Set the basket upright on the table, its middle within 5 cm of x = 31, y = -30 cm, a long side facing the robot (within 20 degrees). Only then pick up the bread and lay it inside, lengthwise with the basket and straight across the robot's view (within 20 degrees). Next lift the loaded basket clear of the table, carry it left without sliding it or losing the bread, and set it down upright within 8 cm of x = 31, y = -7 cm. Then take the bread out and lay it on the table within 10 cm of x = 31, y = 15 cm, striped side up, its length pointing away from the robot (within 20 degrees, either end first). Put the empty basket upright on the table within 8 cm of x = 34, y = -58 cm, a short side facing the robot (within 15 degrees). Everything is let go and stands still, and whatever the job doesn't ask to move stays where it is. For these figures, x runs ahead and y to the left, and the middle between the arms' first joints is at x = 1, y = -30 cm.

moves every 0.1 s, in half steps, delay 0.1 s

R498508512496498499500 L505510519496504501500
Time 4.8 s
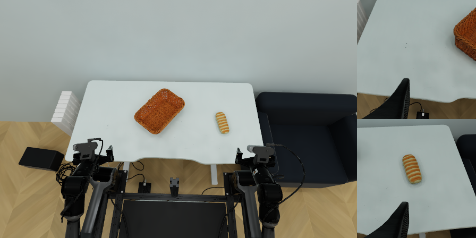C562 R582694313506562578600496495100 L417694314491562578599499512100

R496518526492498501500 L511520536492508503500
R494524540490496501500 L518528557487512504494
R493526548490496501500 L522532572487514504494
R493526552488496498500 L528532577487516504494
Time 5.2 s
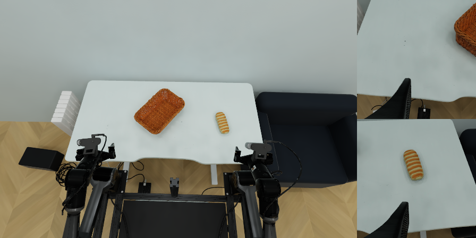C562 R581697316505565576600497496100 L418697318492566575599500510097

R495526554488496498500 L532530577487516504500
R494526556488494498500 L538528578487518506495
R494526558488496498500 L540528576487516506500
R496524558488496498500 L542526575487514506495
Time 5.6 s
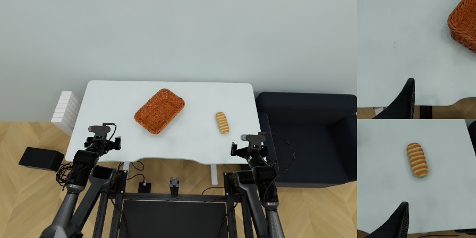C562 R579703324502571570600497499100 L422702330497573568600504500090

R496524560486494498500 L540524574489512509500
R496524560486492498500 L546520575489514507495
R494524560486492500500 L550516576489514507500
R493520562488492498500 L555516572489516507494
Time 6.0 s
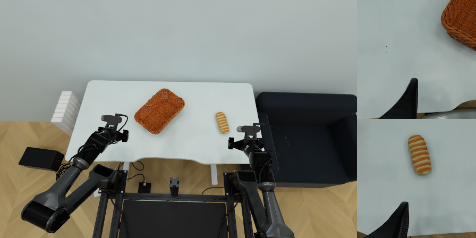C562 R578709333501579561600497502100 L430708342498580559599509490083

R495516564488494498500 L557516569489516507500
R495516566488494498500 L560516565489516509495
R493516566488494498500 L562518563489516509500
R493516566488492498500 L564520561489516509495
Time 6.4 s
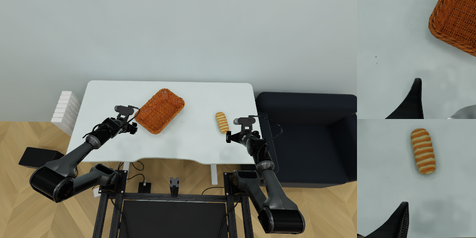C562 R577714341500585552600497505100 L438712353499586551597513480076

R493518566486492498500 L566520560489516509500
R493520564486492498500 L569520554489516509495
R493520564486492500500 L570524550488516511500
R491524561484492500500 L569526544486516512500
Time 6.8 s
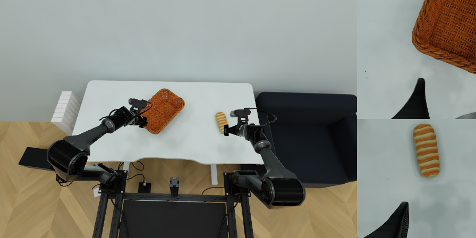C562 R577718350499591542600498508100 L449716362499589545594516471070

R493524562486492500500 L565528539486516514500
R494528560484494500500 L566530533486516514500
R494532556482492500500 L569532530486516514500
R495534552482492500500 L571534526486514514500
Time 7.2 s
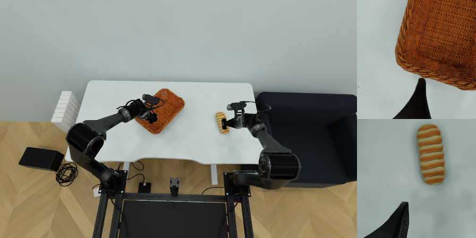C562 R576723360497594534599499512100 L461721370496592539590520461069

R493536550482492500500 L569536524486514514500
R493538548482492500500 L570538520486514514500
R493538548480492499500 L570538518486514512500
R494540546480492499500 L571540514486512512500
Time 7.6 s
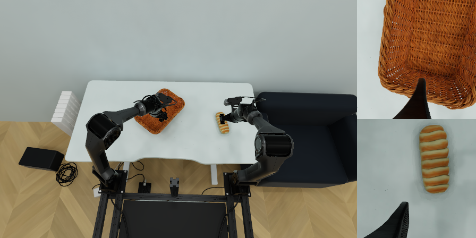C562 R575729368496597524599500515100 L473727375493594534585524453069

R494540542482494500500 L567540511488512512500
R496528528488494500500 L546530502491508509500
R495524522490494499500 L538526499493508509500
R497522520490494499500 L536524501493506509500
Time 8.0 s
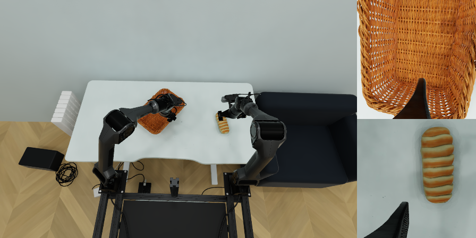C562 R575735374496599516599501517100 L482733378490595530580526446069

R497522520490496499500 L538524501493506507500
R498518516492496499500 L531520498493506507500
R498516514494496499500 L525518497493504505500
R498514512494496499500 L521514495495504505500
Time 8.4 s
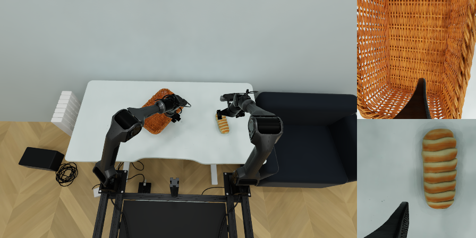C562 R574738377496599512598502518100 L488736379487595528578527443069

R496512512494496499500 L519512495495504505500
R497512510494496499500 L519512495495504503500
R497512510494496499500 L517512496495502503500
R499512508496496499500 L517510496495502503500
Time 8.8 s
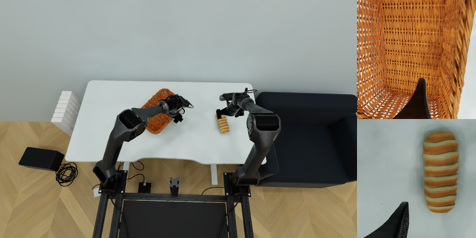C562 R574740379496600509598503518100 L491739380486595527576528441069

R499510508496496499500 L515510494495502503500
R499506506 L509506493
R499502504 L505504493
L503502492
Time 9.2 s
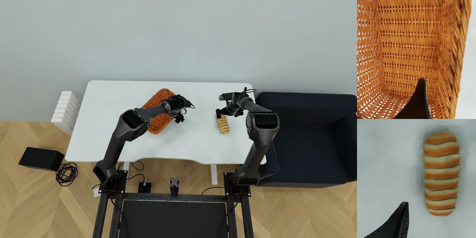C562 R574741380496600508598503519100 L493740380485595526575528440069

L503502492
L503502492
L503502494
hold
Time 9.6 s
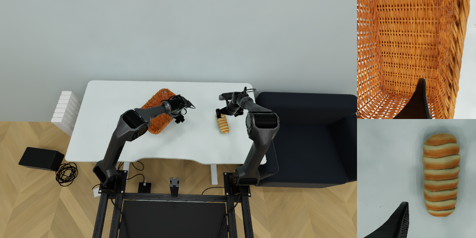C562 R574741380496600508598503519100 L493740379485596525575528440069

hold
hold
hold
L495518503500500500492
L491538505500500500492
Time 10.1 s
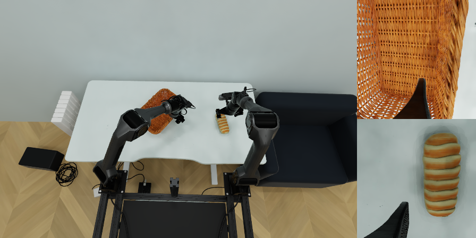C562 R574741380496600507598503520100 L493740379485596525575528440069

L487560508500502500490
L482576514500502500493
L481574518502500498492
L483566520504500499495
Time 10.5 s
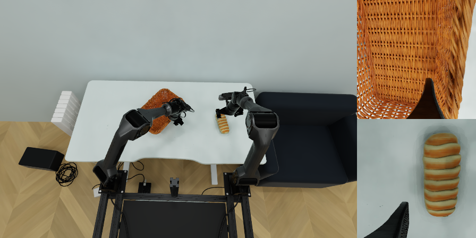C562 R574741380496600507598503520100 L492748378484596523574527438056

L488540516504500499460
L492520513504500499460
L495506509504498499465
L495502509504498499485
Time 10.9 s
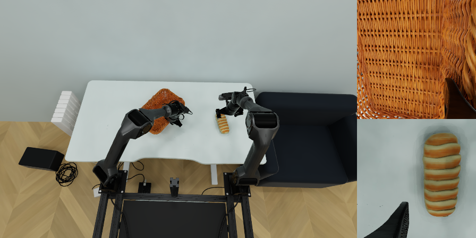C562 R574741380496600507598503520100 L490756380484596523574527438015

L495502507502500498488
L495504507502500498488
L495502507502500498488
L497486506
L497472504
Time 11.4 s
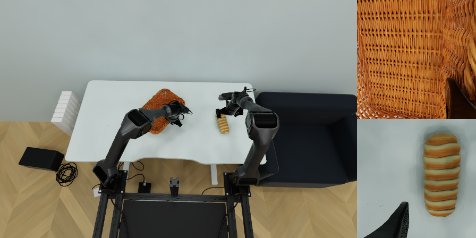C562 R574741380496600507598503520100 L490756380484596524574527438013

L497450504
L497426504
L500420502
L502422498
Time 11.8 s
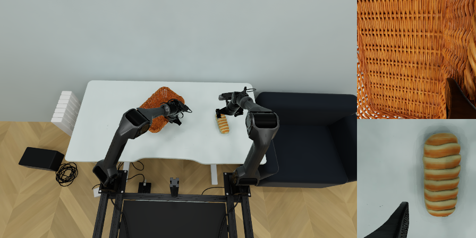C562 R574741380496600507598503520100 L489751381485596525574528438013

L504444499
L504462499
L505474497
L505476497
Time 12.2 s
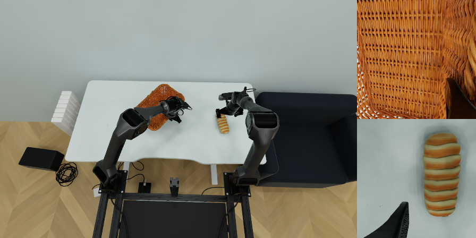C562 R574741380496600507598503520100 L489746381485596525574528438013

L504476499
L504476499
L504480499
L504486499
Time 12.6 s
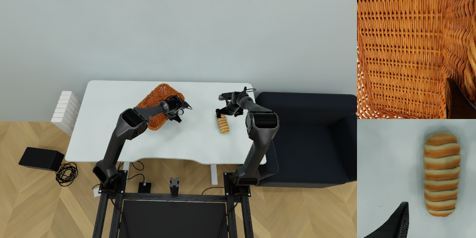C562 R574741380496600507598503520100 L489744381485596524574527439013

L504494499
L504498499
hold
hold
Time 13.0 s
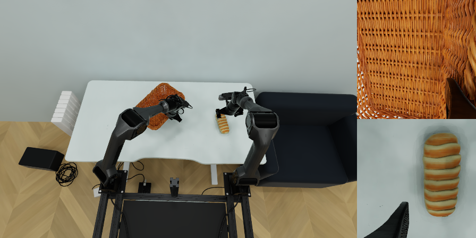C562 R574741380496600507598503520100 L489743381485596524574527439013

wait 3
L504500482500512500490
L509498467500524500490
L515498450500538500490
L522498443502546498490
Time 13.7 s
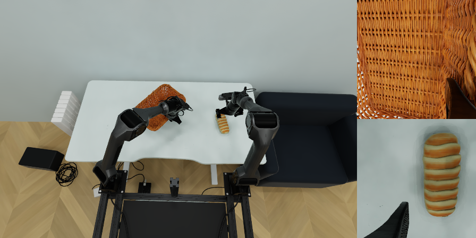C562 R574741380496600507598503520100 L490742377486596524570527433013

L524498441502552498490
L524500441504552499490
L522502441504552499490
L523506439504552499490
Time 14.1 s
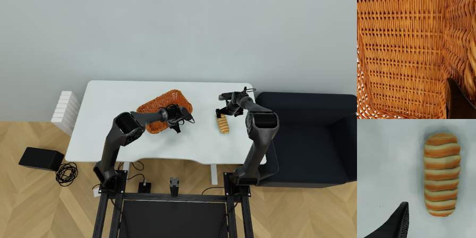C562 R574741380496600507598503520100 L493742366493596526549526417013

L523508439502552498490
L525510437503552496490
L525516435503552496490
L525522435503552496490
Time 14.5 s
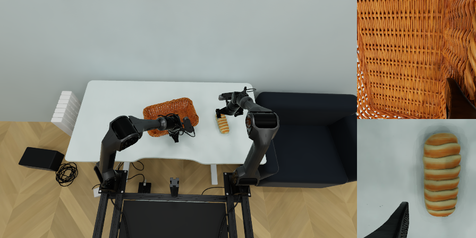C562 R574741380496600507598503520100 L497742355501596527524526406013

L518518458503536496490
L514528472503526496490
L511534479503520496490
L511538479502518498490
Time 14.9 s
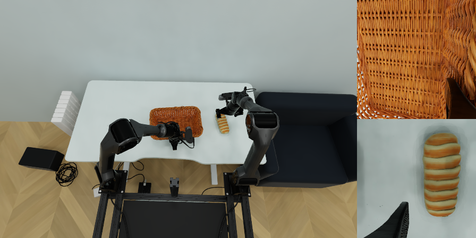C562 R574741380496600507598503520100 L499745347507596526505526404013

L509538481500514498490
L506538487498508498490
L503536490
L501534494
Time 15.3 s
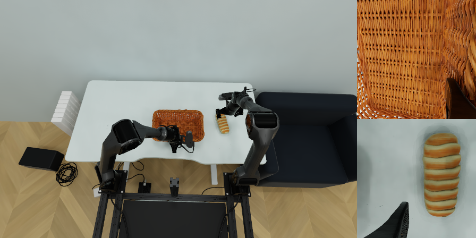C562 R574741380496600507598503520100 L501750345509596526499526404013

L501532494500502500490
L501530494
L501530492
L499526492
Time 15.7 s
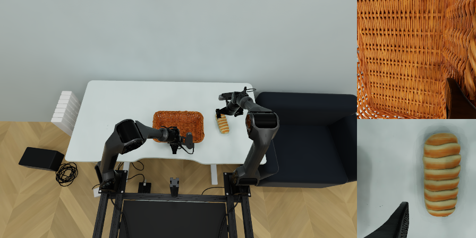C562 R574741380496600507598503520100 L501753345509596527498527404013

L499522494
L499516494
L499514494
L499514496
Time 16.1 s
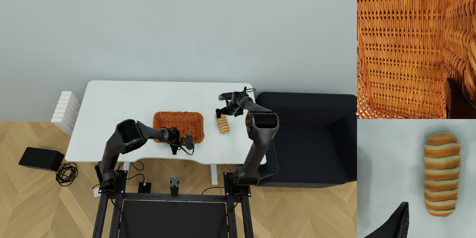C562 R574741380496600507598503520100 L501754344509596527498527404013

L499514496
L499512496
L498506498
hold
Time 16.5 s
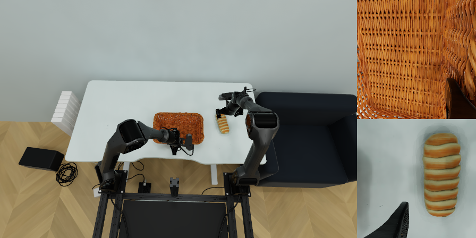C562 R574741380496600507598503520100 L501755344510596526498526404013

hold
hold
R500518502 L500502500500502500540
R500534502 L500502500500502500540
R500554502 L498500500500500500533
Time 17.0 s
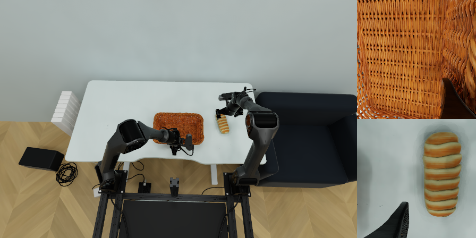C562 R574742380496600507598503520100 L501756344510596526497527404022

R499564506 L496502499500500500513
R499570506 L495480493
R497570506502498500500 L498460488
R497562506 L498442484
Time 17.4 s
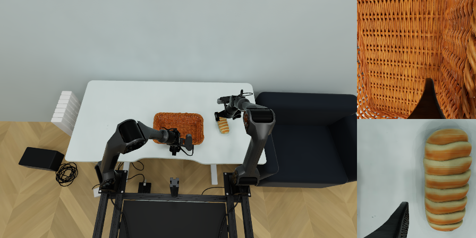C562 R574753381496600506598503520100 L501754344511596526497527404055

R497552504 L497440481
R497540504 L492448483
R498532502 L494456485
R498522500 L495470489
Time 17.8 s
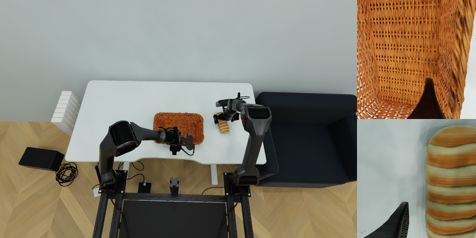C562 R574761381496600506598502522100 L502746342512596527497528404055

R498518502 L497472490
R498518500 L499472492
R498518500 L501472492
R498518502 L503474494
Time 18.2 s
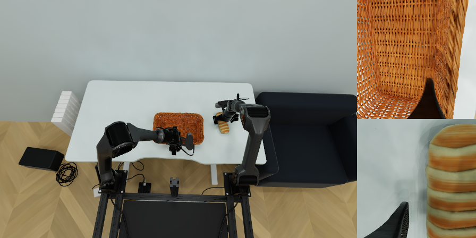C562 R574764381496600506598502522100 L501743340511596527497527404055

R498518502 L501474492
R498516502 L501474492
R498514502 L501476494
R497508504504500503460 L503482496
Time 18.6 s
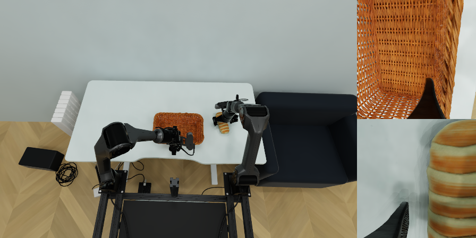C562 R574766381496600505598502522100 L501740340511596527497527404055

R497504504504500503460 L503488496
R498502502502502502460 L503490496
R500502500502502500477 L503490496
R500502500502502500488 L502490498
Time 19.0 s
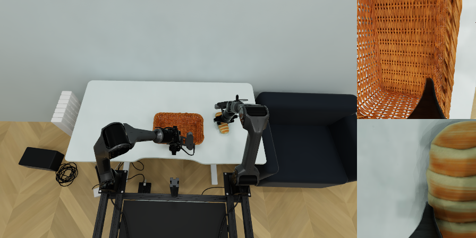C562 R574767381496600506597503523054 L501739339511596527497527404055

R500502500502502500489 L500492498
R500502500500502500489 L500496498
hold
hold
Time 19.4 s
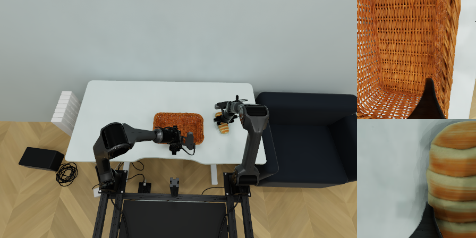C562 R574767381496600506597503523054 L501738339511596527497527404055

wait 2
R494476499500498500490 L481498507498498502500
R488454496500494500490 L460496515
R479430493500486500490 L436494521494496503506
R471414488500478500490 L419496527494494503506
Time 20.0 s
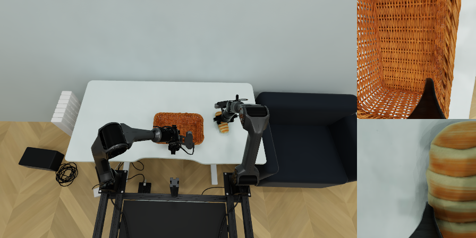C562 R573764382496600507597503523054 L499736340511596526497526404057

R462410485498472500490 L416498527492494503506
R456412482498468500490 L418498525494496503500
R468436485498476500490 L443500516496498501500
R465438487500474500490 L445500517496498501500
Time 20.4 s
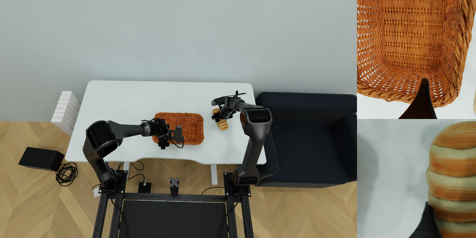C562 R568753380495600506594503534054 L487735344508597523500523403064

R459432488500470500490 L436500521494496501500
R467444493502474500490 L449502515496496499500
R463452493502474500490 L445502517496496501507
R457458490502472500490 L437502519494496501507
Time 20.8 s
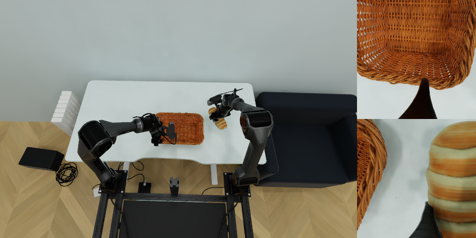C562 R562745378494600504588503548054 L477734347507598520501520402065

R445462488502468500490 L424500524494496501506
R441466488502466500490 L416500525492496501500
R439472487502466500490 L416502523492496503505
R437476489502466502490 L416502521492496503500
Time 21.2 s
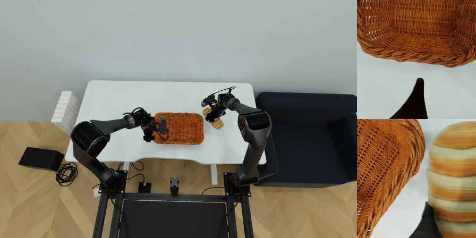C562 R555742376493600504580503560054 L468733352508598518504518402073

R437480489502466502490 L414504520492494503505
R437482487502466502490 L413504518492494503500
R437484487502466500490 L415504518491496505505
R437486485502466500490 L415504516491496505500
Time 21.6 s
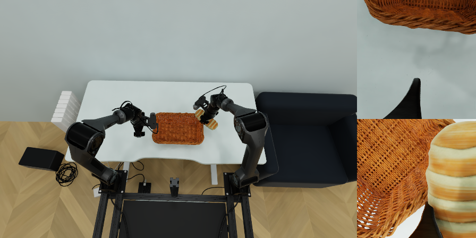C562 R545740374492600503568504573054 L455732357507599515507515401079

R437488485500466500490 L416502521492496503500
R437490485500466500490 L418502523492494501500
R440492484498466500490 L418504525492494501500
R440494484498466500490 L418508523490496503500
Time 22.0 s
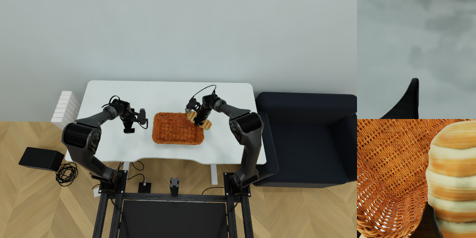C562 R533739371491600502552503586054 L439731361505599512510511401082

R438494483498466500490 L418510521488496502505
R438492481498466500490 L419510519488496502505
R438492481500468500490 L419512519490494503500
R438492481500466500490 L419512519490494503500
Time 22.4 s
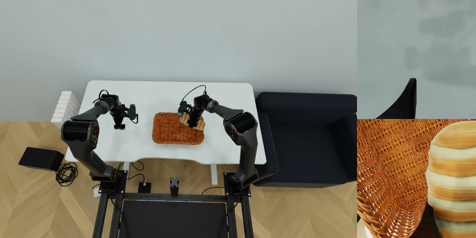C562 R523739368491600500535503594054 L426731366504600508512508401087

R438492483498466500490 L419512519490494501500
R442492484498468500490 L421512519490496501500
R460492486498476500490 L446512511490498501500
R467494487498480500490 L453514506490498501500
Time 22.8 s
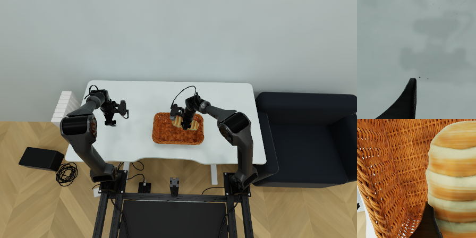C562 R513739366491600499519503598054 L413731371502600505515505401087

R471494490498482500490 L457514504492496501500
R469492492500482500490 L457514506492498501500
R473492492500484500490 L459512504492496501500
R477492493500486500490 L465512501492498501500
